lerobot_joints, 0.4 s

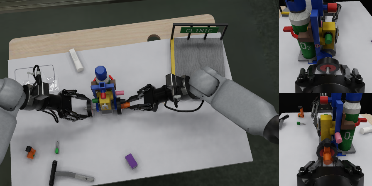R joints -4 54 -57 66 44 4 -46, 526 14 31, 5 83 -55, 100 -6 0, 21. L joints 7 -49 38 -59 -27 -4 68, 532 142 34, -2 -73 -69, -100 3 0, 60. Camera 107 29 1270, 35 -5 -94, -14 -99 0
{"right_j1.pos": -3.9, "right_j2.pos": 53.8, "right_j3.pos": -56.6, "right_j4.pos": 65.8, "right_j5.pos": 44.3, "right_j6.pos": 4.0, "right_j7.pos": -45.7, "right_grip.pos": 24, "left_j1.pos": 7.0, "left_j2.pos": -48.5, "left_j3.pos": 38.3, "left_j4.pos": -59.3, "left_j5.pos": -27.2, "left_j6.pos": -4.1, "left_j7.pos": 68.4, "left_grip.pos": 68}

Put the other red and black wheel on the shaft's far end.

{"right_j1.pos": -3.9, "right_j2.pos": 53.8, "right_j3.pos": -56.6, "right_j4.pos": 65.8, "right_j5.pos": 44.3, "right_j6.pos": 4.0, "right_j7.pos": -45.7, "right_grip.pos": 0, "left_j1.pos": 5.8, "left_j2.pos": -48.7, "left_j3.pos": 41.1, "left_j4.pos": -60.8, "left_j5.pos": -28.5, "left_j6.pos": -3.2, "left_j7.pos": 66.4, "left_grip.pos": 21}
